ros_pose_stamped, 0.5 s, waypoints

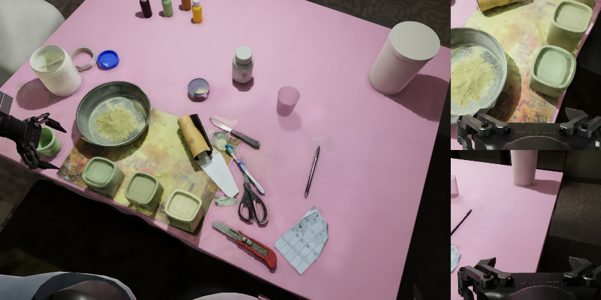R 305 -327 176, 79 22 -58, 28 -96 2, 103. L 249 609 131, 18 -38 -91, -91 -42 -1, 102. Camera 91 72 971, 36 17 -92, 41 -91 0
right_pose: {position: {x: 0.3050, y: -0.3269, z: 0.1764}, orientation: {x: -0.878, y: -0.133, z: -0.456, w: 0.056}}
right_gripper: {position: 0.1032}
left_pose: {position: {x: 0.2490, y: 0.6092, z: 0.1308}, orientation: {x: 0.823, y: -0.526, z: 0.183, w: 0.112}}
left_gripper: {position: 0.1022}

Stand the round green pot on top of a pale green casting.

left_pose: {position: {x: 0.2414, y: 0.7430, z: 0.1151}, orientation: {x: 0.908, y: -0.292, z: 0.287, w: 0.091}}
left_gripper: {position: 0.1032}
